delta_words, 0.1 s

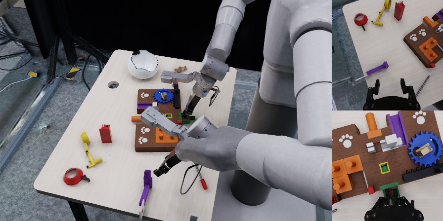R 74 941 884, -33 94 9, 24 0 97, 11. L -8 833 573, -41 87 28, 56 0 83, 53. Camera 984, 0 72 69, 100 0 0

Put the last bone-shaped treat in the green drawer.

R tipaway 0 open 15 L right 0 tipaway 0 close 1
